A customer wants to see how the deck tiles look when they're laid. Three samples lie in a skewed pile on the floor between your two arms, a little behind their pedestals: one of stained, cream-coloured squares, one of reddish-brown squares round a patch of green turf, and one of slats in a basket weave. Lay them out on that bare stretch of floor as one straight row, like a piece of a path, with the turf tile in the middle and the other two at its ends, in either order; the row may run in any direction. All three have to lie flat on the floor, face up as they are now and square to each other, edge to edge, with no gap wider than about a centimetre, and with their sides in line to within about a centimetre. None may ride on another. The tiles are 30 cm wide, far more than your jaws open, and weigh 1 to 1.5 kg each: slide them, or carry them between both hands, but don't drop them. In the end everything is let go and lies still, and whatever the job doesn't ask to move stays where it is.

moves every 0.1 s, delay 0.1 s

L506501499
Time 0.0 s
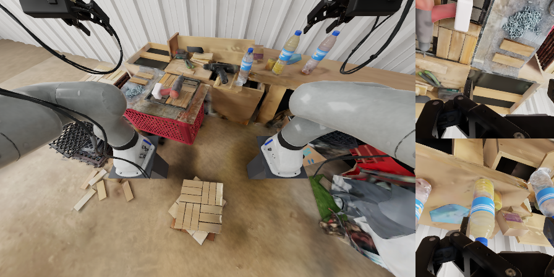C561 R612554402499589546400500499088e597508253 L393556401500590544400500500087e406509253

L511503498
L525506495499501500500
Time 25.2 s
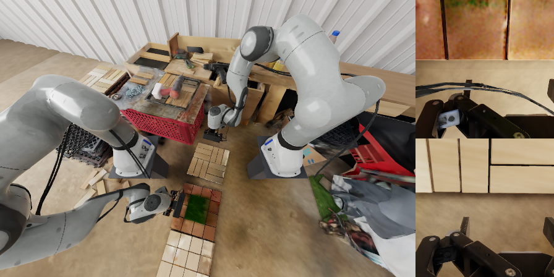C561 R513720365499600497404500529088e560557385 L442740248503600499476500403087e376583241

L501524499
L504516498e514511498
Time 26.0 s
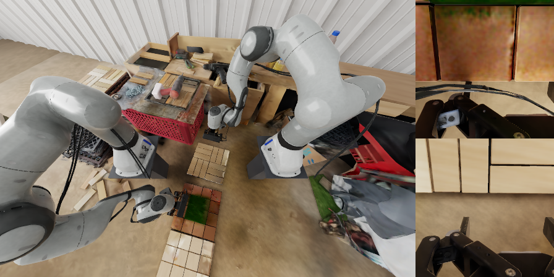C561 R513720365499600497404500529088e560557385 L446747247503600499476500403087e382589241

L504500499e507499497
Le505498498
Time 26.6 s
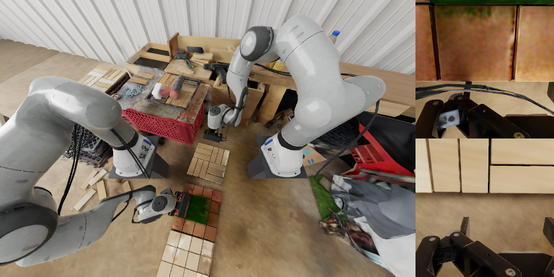C561 R513720365499600497404500529088e560557385 L447747247503600499476500403087e384589240

hold
hold
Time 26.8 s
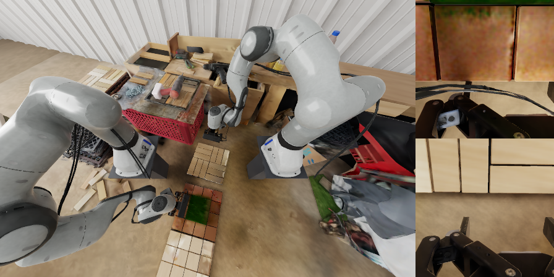C561 R513720365499600497404500529088e560557385 L447747247504600499476500403087e384589240

hold
R500506501 L496496501
R500512502 L492493502
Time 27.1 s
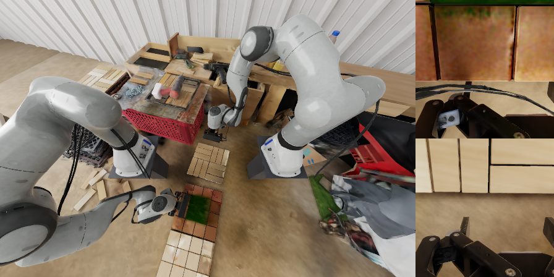C561 R513720365499600497404500529088e560558385 L447747247504600499476500403087e383588240

R501525503 L490482503
R501533504 L492473503
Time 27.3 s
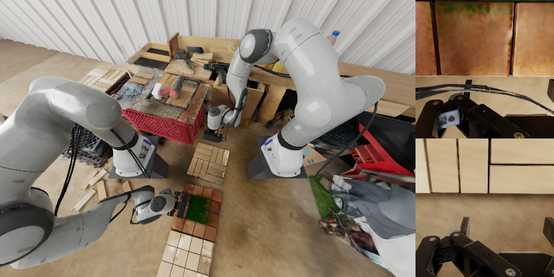C561 R513724365499600497404500529088e560562385 L446744247504600499476500403087e382585239

R501535504e505536501 L494458502
R499532502e504533499 L494449501
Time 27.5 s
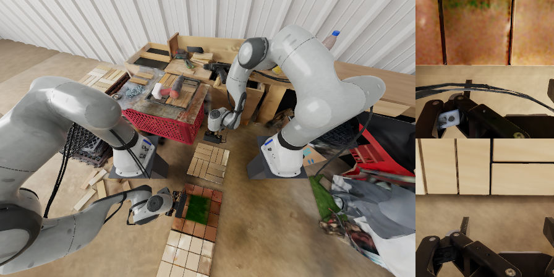C561 R513732366499600497404500529088e560569385 L445737247505600499476500403087e380578238

R499527502 L493446503
R499526502 L493449503
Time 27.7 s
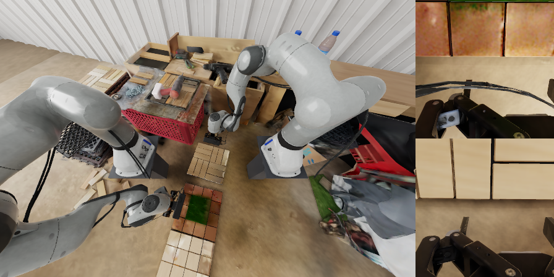C561 R513738366499600497404500529088e561575384 L444725247504600499476500403087e379568238

R499524500 L494459503e479467508
R499523500 L495467502e478475510
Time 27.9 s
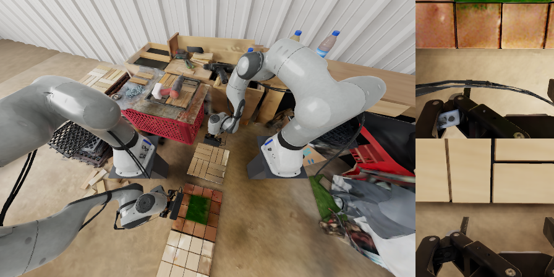C561 R513743366499600497404500529088e561580384 L443716247504600499476500403087e376560238

R497515496 L495479503
R496508492 L495486502
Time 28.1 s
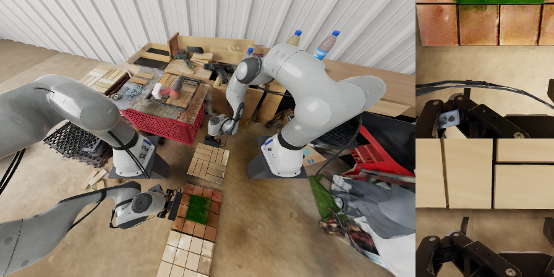C561 R513746366499600497404500529088e561583383 L443712248504600499476500403087e374557239

R495501486500498500500 L499494500
R493499484e485498491 L501498501
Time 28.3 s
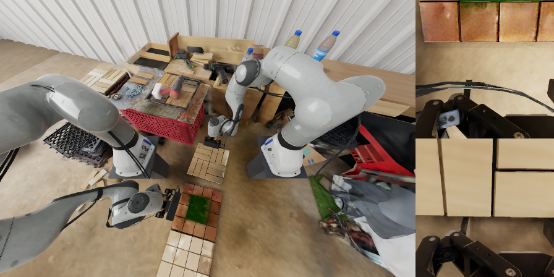C561 R513747364499600497404500528088e560585382 L442709248504600499476500403087e372554240

R491499476499497500500e483499490 L499501501e492504503
R491499472499497500500 L497501500e491504504
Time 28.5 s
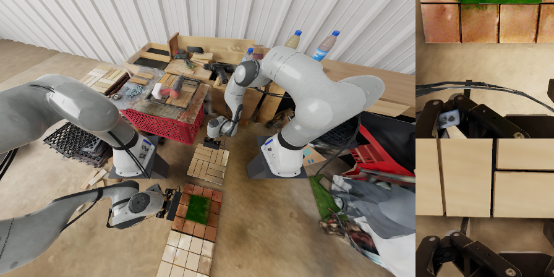C561 R511747362499600498404500527088e558585381 L443709248504600499476500403087e373554240

R494499473 L498500501
R496499476499499500500 L498500501
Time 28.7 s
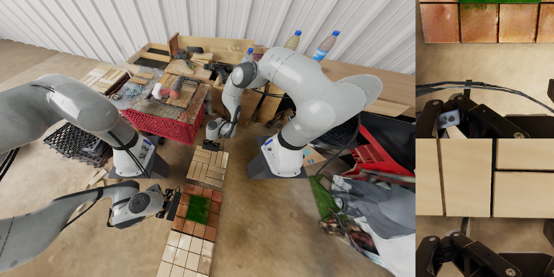C561 R509747356499600498403500525088e555584379 L442709248504600499476500403087e371555241

R497499481
R498500482
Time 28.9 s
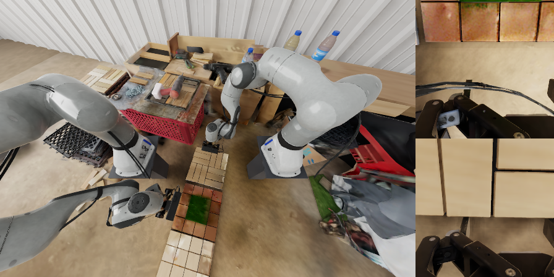C561 R509747353499600497403500524088e554585378 L442709248504600499476500403087e371555241

R498500484
R498500484
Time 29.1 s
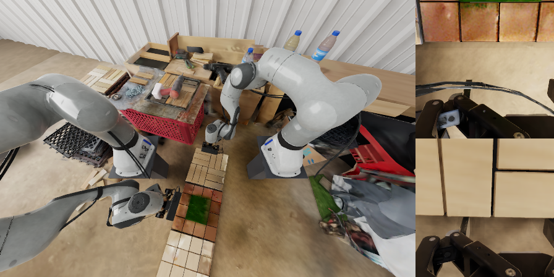C561 R509747352499600497403500524088e553585377 L442709248504600499476500403087e371555241

R498499486
R498499487e503503501
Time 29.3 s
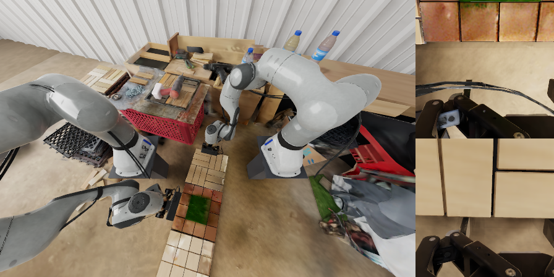C561 R508747350499600497403500524088e553585377 L442709248504600499476500403087e371555241

R499499490e504503502
R500500493
